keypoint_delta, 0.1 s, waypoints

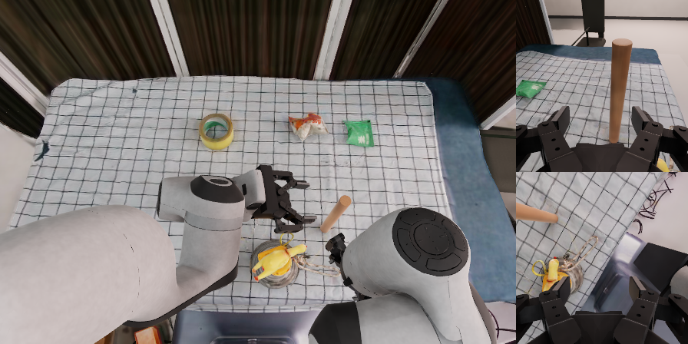R 165 631 64, 1 100 0, 50 -1 -87, 68. L 109 683 235, 88 45 14, 14 2 -99, 70. Camera 866, -1 91 41, 100 1 0

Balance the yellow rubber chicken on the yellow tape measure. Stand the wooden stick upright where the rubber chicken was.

R500499500502500496498500504 L476479490499499488502504497
